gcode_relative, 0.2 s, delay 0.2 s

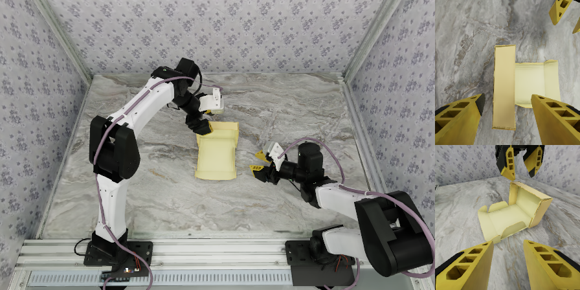R 265 -122 99, 46 82 -35, 87 -49 0, 40. L 400 27 137, -2 -56 -83, -100 3 0, 65. Camera -112 -3 855, 50 1 -86, 0 -100 -1

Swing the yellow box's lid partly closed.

T1 G91 G1 X0.0 Y0.0 Z0.0 A0.0 B0.0 C0.0 S41.4
T2 G91 G1 X4.7 Y-4.8 Z-11.0 A-0.2 B-0.1 C-0.1 S59.8
